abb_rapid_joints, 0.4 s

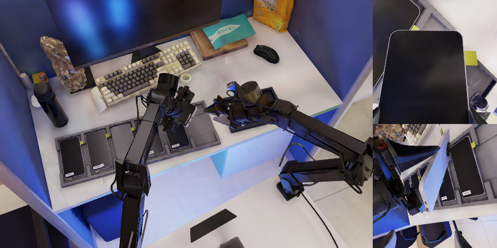R joints 23 56 53 -31 -10 70, 282 -139 236, 64 50 -59, -32 -52 -79, 53. L joints -40 130 127 -58 10 -71, 386 -92 147, 18 -48 -86, 39 -76 51, 76. Camera -226 225 1209, 45 -24 -86, -48 -88 -1
T_ROB_R: MoveAbsJ [23.4,56.0,52.8,-31.1,-9.8,69.5], vmax, fine, tool0;
T_ROB_R: g_MoveTo 53.4;
T_ROB_L: MoveAbsJ [-39.6,129.5,127.1,-57.8,10.4,-70.9], vmax, fine, tool0;
T_ROB_L: g_MoveTo 75.8;

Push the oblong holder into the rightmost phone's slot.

T_ROB_R: MoveAbsJ [23.4,48.1,46.4,-30.4,0.9,53.3], vmax, fine, tool0;
T_ROB_R: g_MoveTo 78.2;
T_ROB_L: MoveAbsJ [-44.4,131.9,127.8,-55.8,-3.2,-63.9], vmax, fine, tool0;
T_ROB_L: g_MoveTo 61.7;
